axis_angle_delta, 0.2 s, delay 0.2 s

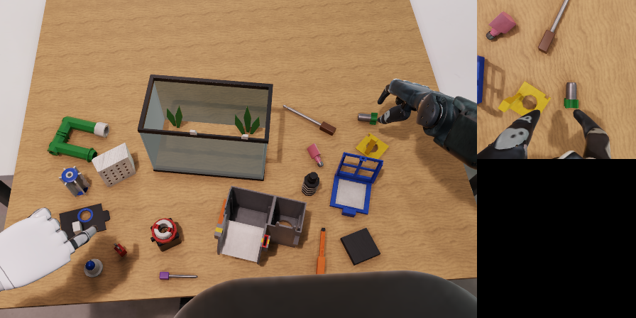R 609 -290 97, 9 24 -97, 98 -20 4, 36, tips 11 91 175, 12 143 182, -3 97 122, -22 100 124, -41 101 123. L 322 275 219, 52 -14 -84, 32 -88 35, 54, tips -10 86 177, -11 154 186, 4 98 123, 23 100 124, 41 103 123. Camera 109 34 886, 45 -2 -89, -5 -100 0

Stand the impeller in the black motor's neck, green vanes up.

right position: 1.7 0.5 -2.8; rotation: -0.17 0.47 -0.87 4.7; gripper: 3.3; index: 0.0 0.1 0.0
left position: 0.0 0.0 0.0; gripper: 5.2; thumb: 0.0 0.0 0.0; index: 0.0 0.0 0.0
